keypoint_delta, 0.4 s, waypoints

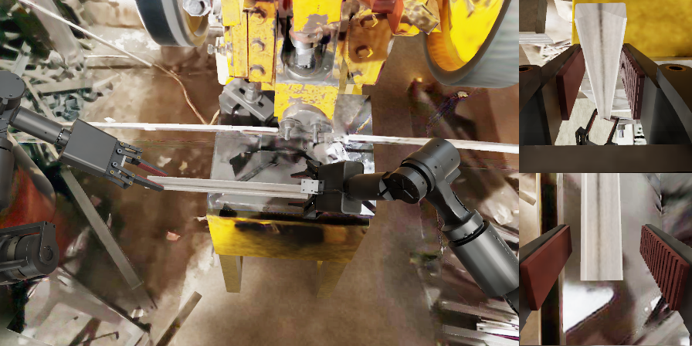R 82 902 483, -40 82 41, 9 -42 90, 55. L -236 928 523, 78 62 -11, 14 0 99, 28. Camera 935, 0 86 50, 100 0 0

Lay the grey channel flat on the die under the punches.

R499499499505485536498518465 L500500500496500473504500527
